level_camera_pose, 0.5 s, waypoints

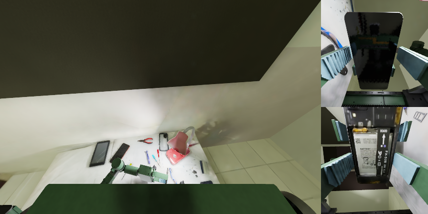R 38 654 73, -98 2 20, 2 100 -1, 73. L 29 654 118, 98 -1 -21, 0 -100 2, 86. Base. Camera 777, 0 66 75, 100 0 0
R510663268402502520502600499073 L507663279598499479500400502086 B500500500

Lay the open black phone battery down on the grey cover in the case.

R510663268402502520502600499060 L507664279598499479500400502060
